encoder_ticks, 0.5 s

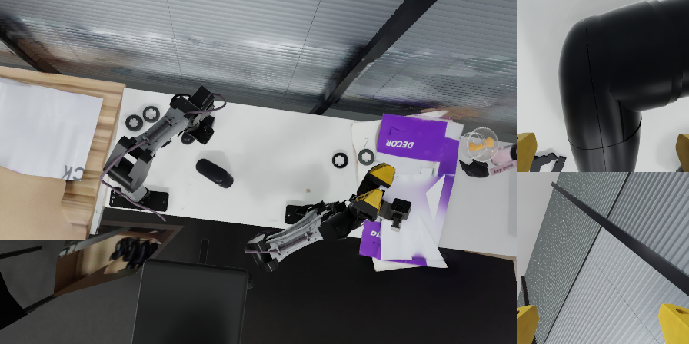R joints -58 22 33 57 -22 113, 99 -351 539, 49 -9 86, 74 -47 -47, 79. L joints -31 102 68 -57 1 -3, 266 150 50, -1 1 -100, -47 -88 0, 92. Camera 6 -6 1390, 10 -7 -99, 10 -99 8
1391,2300,2424,2698,1800,3338,79,1694,3212,2826,1403,2054,2014,92

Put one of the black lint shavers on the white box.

1391,2300,2424,2698,1800,3338,80,1698,3236,2790,1456,2055,2015,92
